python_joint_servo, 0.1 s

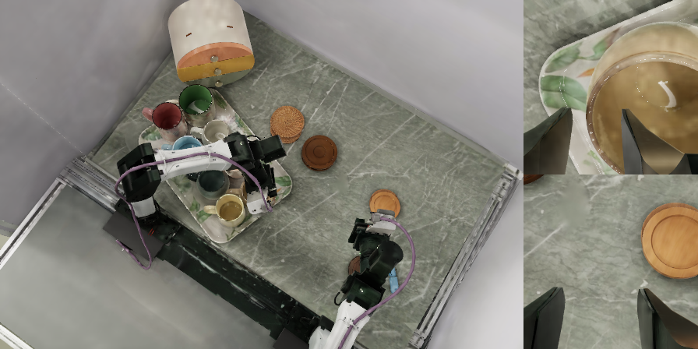R joints 2 57 38 -9 -23 -12, 314 -239 188, 81 40 -42, 44 -90 0, 42. L joints -38 100 76 -54 29 95, 257 41 112, -15 -51 -85, -73 64 -25, 27. Camera -21 -125 1439, 22 15 -96, 56 -83 0
right.servo_j([0.029, 0.989, 0.655, -0.155, -0.393, -0.204])
right.gripper.move(0.042)
left.servo_j([-0.661, 1.741, 1.320, -0.946, 0.502, 1.650])
left.gripper.move(0.027)

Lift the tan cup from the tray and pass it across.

left.servo_j([-0.665, 1.799, 1.292, -0.860, 0.500, 1.644])
